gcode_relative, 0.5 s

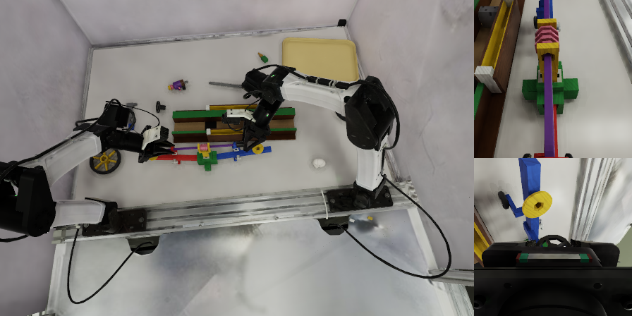R 193 -45 118, -47 50 -73, -83 2 55, 45. L 197 197 116, -6 -83 -56, -100 6 1, 20. Camera -145 5 885, 36 -2 -93, -9 -100 -2

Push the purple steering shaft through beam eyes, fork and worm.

T1 G91 G1 X0.0 Y-0.5 Z0.5 A-0.3 B0.3 C-0.2 S0.6
T2 G91 G1 X0.4 Y-0.1 Z2.5 A-0.3 B-0.2 C-0.4 S36.1
